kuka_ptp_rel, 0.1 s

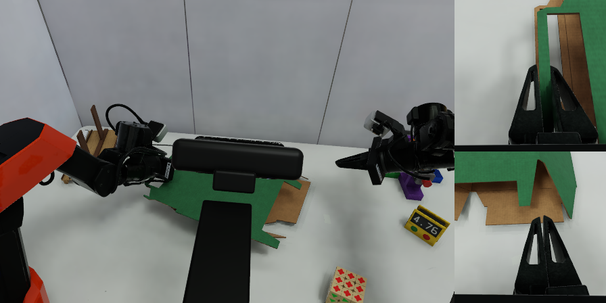R joints -5 109 -84 39 58 -61, 376 -228 153, 31 81 -50, 94 -35 0, 0. L joints -20 101 -45 -28 1 -1, 410 190 79, 80 -25 -54, -30 -95 0, 9. Camera -154 -37 593, 77 10 -63, 13 -99 0

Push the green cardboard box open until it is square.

L: PTP_REL {A1 2.38, A2 1.32, A3 -2.23, A4 1.57, A5 -5.12, A6 3.33}
L: GRIP(0.0)
